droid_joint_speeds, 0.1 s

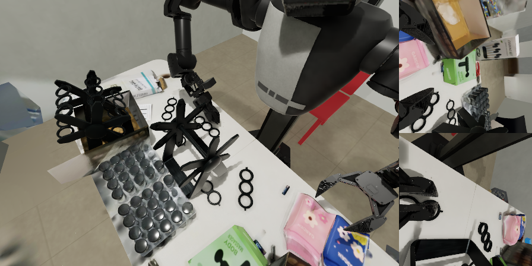R joints 109 -94 -52 -115 -13 -21 27, 149 -198 55, -9 73 -68, 98 18 6, 11. L joints 56 8 49 -161 27 49 -33, 273 337 229, 79 -21 -57, -28 -96 -3, 92. Camera 612 163 786, -39 -42 -82, -73 68 0

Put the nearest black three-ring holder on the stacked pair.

[-0.07, 0.03, -0.05, 0.04, 0.04, -0.01, 0.28, 0.75, 0.00, 0.00, 0.00, 0.00, 0.00, 0.00, 0.00, 0.00]
